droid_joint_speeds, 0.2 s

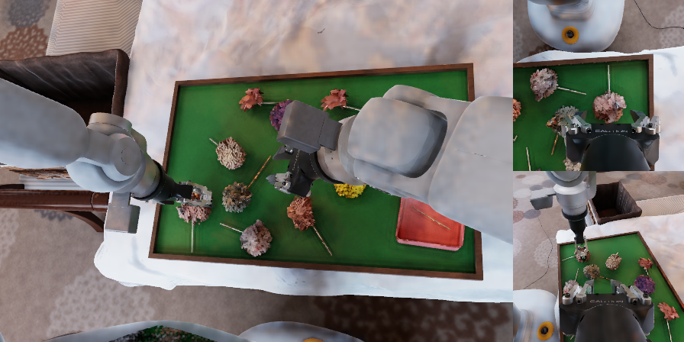R joints -116 -49 71 122 86 -14 -16, 350 26 266, 5 64 -76, 100 -8 0, 33. L joints 111 74 -34 -126 4 -3 13, 297 226 105, 2 0 -100, -12 99 0, 85. Camera 177 -186 914, 23 34 -91, 23 -93 -28

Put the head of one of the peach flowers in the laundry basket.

[0.00, 0.00, 0.00, 0.00, 0.00, 0.00, 0.00, 0.67, 0.26, -0.19, -0.11, 0.10, 0.15, 0.12, 0.15, 0.21]
